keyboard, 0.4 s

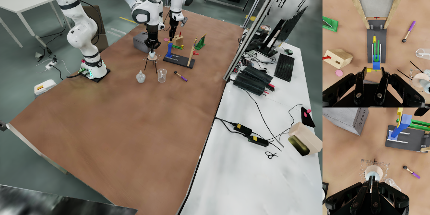R -26 690 1049, 0 100 2, 98 0 -18, 7. L 141 673 1236, 1 100 -1, -33 -1 -94, 52. Camera 876, 5 81 58, 100 -7 0

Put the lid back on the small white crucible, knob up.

R> x7
